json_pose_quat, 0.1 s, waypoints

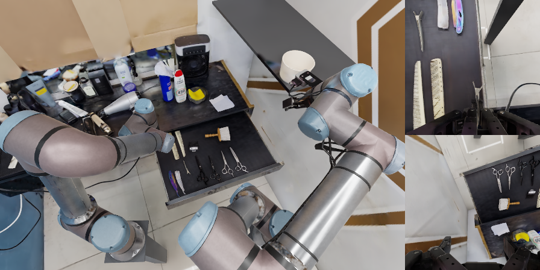R 379 -372 409, 47 1 -88, 0 100 2, 87. L 466 218 12, -2 -1 -100, -22 97 -1, 5. Camera -134 -2 1035, 54 -2 -84, -3 -100 1
{"right": {"position": [0.379, -0.372, 0.409], "rotation": [0.243, 0.004, 0.970, 0.007], "gripper": 0.087}, "left": {"position": [0.466, 0.218, 0.012], "rotation": [0.010, 0.112, -0.994, 0.005], "gripper": 0.005}}

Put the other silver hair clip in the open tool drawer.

{"right": {"gripper": 0.088}, "left": {"position": [0.471, 0.185, -0.008], "rotation": [0.013, 0.044, -0.999, 0.007], "gripper": 0.000}}
